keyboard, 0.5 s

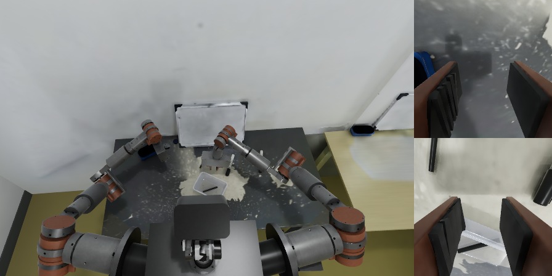R 37 1184 601, -7 99 7, 100 8 -6, 28. L -238 1129 646, 8 100 4, 48 -1 -88, 36. Camera 1270, 0 83 56, 100 0 0

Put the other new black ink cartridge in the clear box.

R> d246 f22 w74 i7 e6 l4 L> x1
